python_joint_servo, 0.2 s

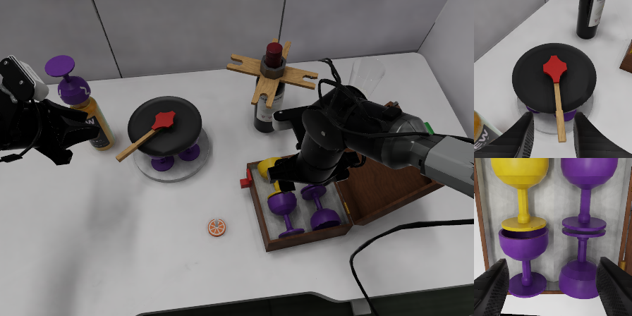R joints 32 99 -67 -4 61 28, 288 -147 132, 10 1 -99, 11 -99 0, 64. L joints 8 90 -61 -60 54 97, 385 210 223, 45 -62 -64, -81 -59 0, 29. Camera 17 1 694, 51 -5 -86, -10 -99 0
right.servo_j([0.556, 1.724, -1.167, -0.076, 1.066, 0.486])
right.gripper.move(0.064)
left.servo_j([0.137, 1.570, -1.073, -1.047, 0.937, 1.696])
left.gripper.move(0.029)

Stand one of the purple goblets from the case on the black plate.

right.servo_j([0.597, 1.784, -1.181, -0.066, 1.042, 0.528])
left.gripper.move(0.030)
